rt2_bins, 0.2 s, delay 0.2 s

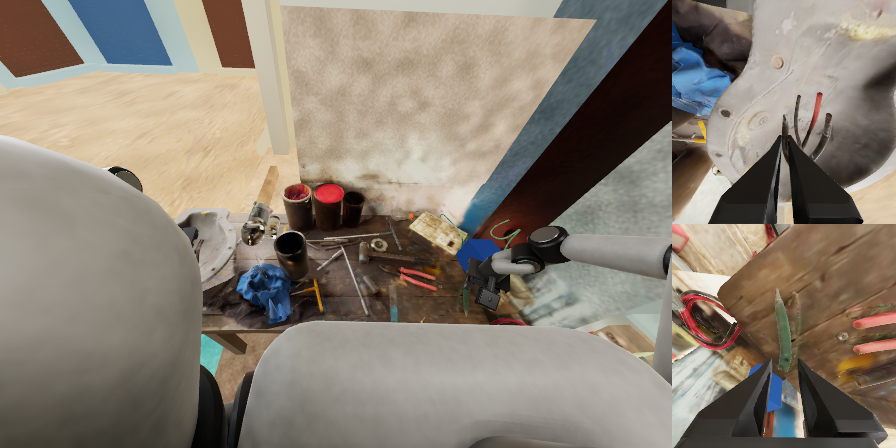R 353 -374 40, 0 0 -100, 50 86 0, 31. L 362 449 143, 4 2 -100, -19 98 1, 8. Base. Camera 65 62 614, 69 -1 -73, 1 -100 3

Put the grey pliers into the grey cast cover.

0 128 128 128 128 128 128 165 128 128 122 128 129 128 255 128 128 128
